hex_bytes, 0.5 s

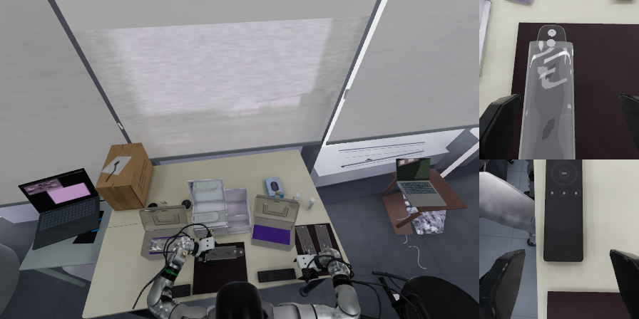R 242 999 241, -61 79 -6, -9 0 100, 63. L -109 995 309, 73 68 5, 8 -2 -100, 74. Camera 1071, 0 76 65, 100 0 0

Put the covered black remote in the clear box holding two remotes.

8007FB80A80180A80533480F8008477B17E48490FF
